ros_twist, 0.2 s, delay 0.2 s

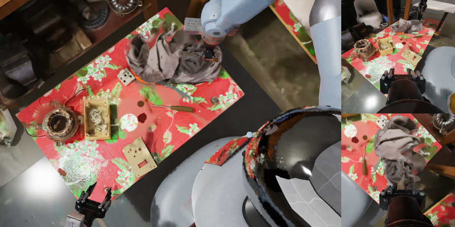R 402 -259 78, 1 1 -100, 70 -71 0, 26. L 265 284 89, 37 -55 -75, -83 -56 -1, 49. Camera 113 129 1287, 17 -13 -98, -62 -78 0

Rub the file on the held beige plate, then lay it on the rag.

right_twist: {linear: {x: 0.000, y: -0.003, z: -0.031}, angular: {x: 0.00, y: 0.00, z: 0.00}}
right_gripper: {position: 0.000}
left_twist: {linear: {x: 0.000, y: 0.000, z: 0.000}, angular: {x: 0.00, y: 0.00, z: 0.00}}
left_gripper: {position: 0.050}
